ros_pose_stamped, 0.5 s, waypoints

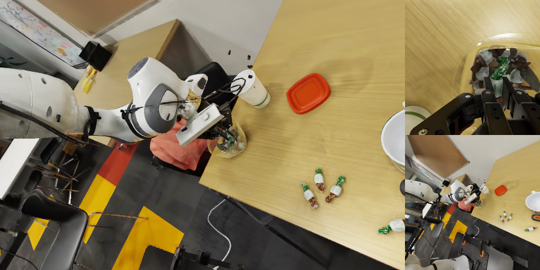R 562 25 55, -1 0 -100, -55 84 0, 16. Camera 229 -514 604, 37 71 -60, 26 -70 -67
pose: {position: {x: 0.5618, y: 0.0246, z: 0.0550}, orientation: {x: 0.285, y: -0.959, z: 0.001, w: 0.003}}
gripper: {position: 0.0162}

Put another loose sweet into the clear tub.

pose: {position: {x: 0.5605, y: 0.0250, z: 0.0569}, orientation: {x: 0.280, y: -0.960, z: 0.000, w: 0.004}}
gripper: {position: 0.0312}
